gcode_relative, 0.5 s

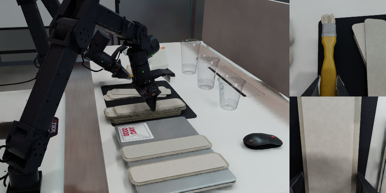R 354 6 43, 24 2 -97, 10 -99 1, 69. L 328 281 44, 81 -6 -59, -7 -100 0, 22. Camera 143 -899 475, 19 90 -40, 98 -21 0

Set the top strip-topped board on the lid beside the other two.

T1 G91 G1 X2.2 Y-9.0 Z32.0 A0.0 B0.0 C0.0 S63.2
T2 G91 G1 X0.3 Y0.4 Z0.3 A0.0 B-0.1 C0.1 S0.0
